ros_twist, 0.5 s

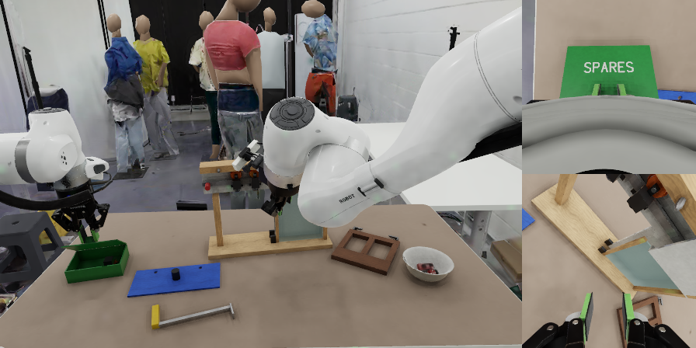R 468 -67 206, 63 3 -78, 62 -62 47, 38. L 512 442 115, 12 2 -99, 16 -99 0, 26. Camera -268 -27 581, 93 1 -37, -1 -100 -4

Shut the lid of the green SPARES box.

right_twist: {linear: {x: 0.047, y: -0.111, z: -0.042}, angular: {x: -0.20, y: 0.21, z: 0.64}}
right_gripper: {position: 0.038}
left_twist: {linear: {x: -0.031, y: -0.006, z: -0.037}, angular: {x: 0.09, y: -0.49, z: 0.00}}
left_gripper: {position: 0.000}
